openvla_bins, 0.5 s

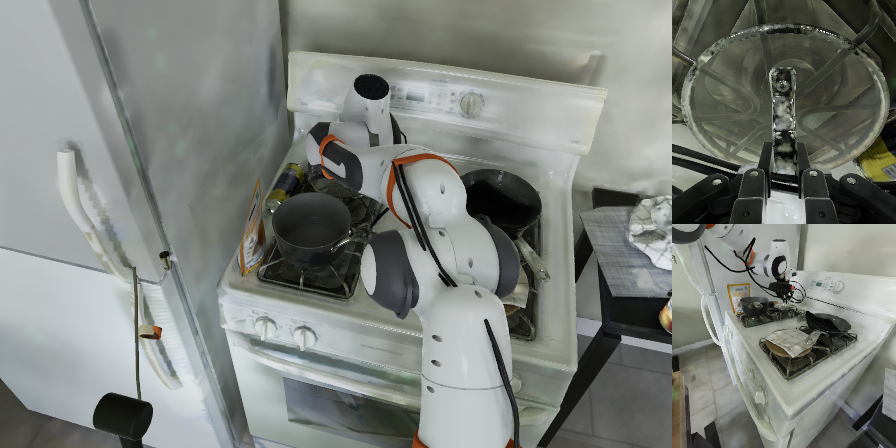R 17 -144 1355, -15 35 93, -93 28 -26, 20. Camera 970, 0 -69 -73

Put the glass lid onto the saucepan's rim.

128 103 101 128 128 128 0
